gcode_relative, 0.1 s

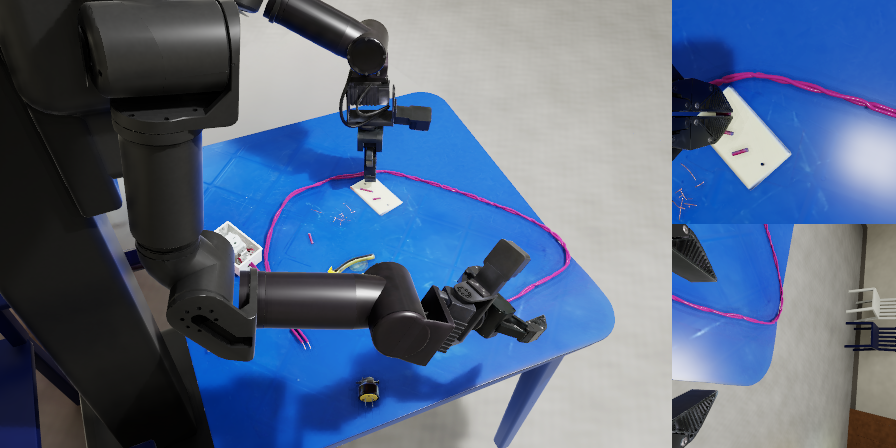R 484 -341 159, 79 22 -58, 26 -97 -1, 103. L 414 135 32, 4 -1 -100, -46 -89 -1, 3. Camera -17 -745 1040, 23 59 -77, 93 -36 0

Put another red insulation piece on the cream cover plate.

T2 G91 G1 X0.2 Y-0.3 Z-3.2 A0.0 B0.0 C0.0 S0.0
